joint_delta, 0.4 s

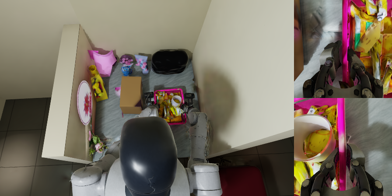R joints -76 -80 99 -83 -68 -9 50, 509 -294 71, 67 18 -72, 0 -97 -24, 14. L joints 53 -106 -52 -51 60 35 -34, 521 -77 72, 58 -18 -79, 0 -97 22, 10. Camera 34 -15 1384, 38 0 -92, -5 -100 -2

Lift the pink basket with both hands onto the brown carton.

R496499503466504509529486 L493524539456471534476490
